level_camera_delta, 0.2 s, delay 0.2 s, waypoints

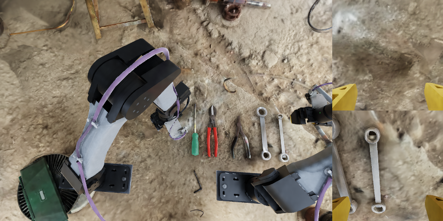R 546 744 165, -1 100 -1, 100 1 -6, 74. L -26 741 173, 0 100 -1, -84 -1 -55, 64. Camera 876, -4 96 28, 100 4 0

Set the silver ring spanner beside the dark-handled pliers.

done
